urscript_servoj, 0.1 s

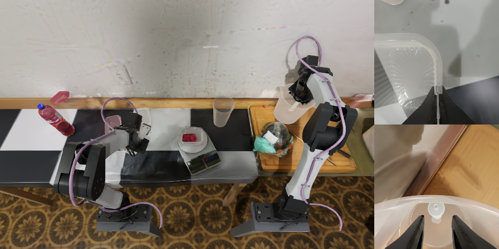R joints -13 124 112 -57 17 41, 478 -472 144, 25 -36 -90, -84 -54 -2, 28. L joints -8 88 41 -26 -4 14, 291 284 34, 29 4 -96, -34 -93 -14, 1. Camera -120 44 883, 53 2 -85, 0 -100 -2
servoj([-0.2249, 2.1692, 1.9544, -1.0018, 0.2980, 0.7197]) # right
rq_move(174) # right
servoj([-0.1337, 1.5380, 0.7176, -0.4594, -0.0776, 0.2499]) # left
rq_move(252) # left

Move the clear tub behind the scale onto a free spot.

rq_move(173) # right
servoj([-0.1316, 1.5350, 0.7169, -0.4610, -0.0796, 0.2495]) # left
rq_move(255) # left
